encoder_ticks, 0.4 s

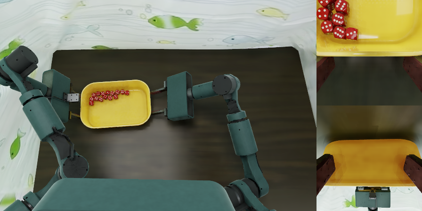R joints 163 -118 89 57 33 -86 -69, 450 3 41, -2 82 -57, -100 -2 0, 68. L joints 3 124 34 80 -138 109 115, 427 268 53, 3 -36 -93, -100 -9 0, 67. Camera 173 -17 839, 32 1 -95, 2 -100 0
3907,704,3057,2692,2427,1066,1261,68,2082,3464,2438,2954,482,3286,3360,67

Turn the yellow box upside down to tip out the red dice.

3905,717,3025,2688,2456,1083,1266,66,2080,3465,2436,2949,483,3282,3356,66
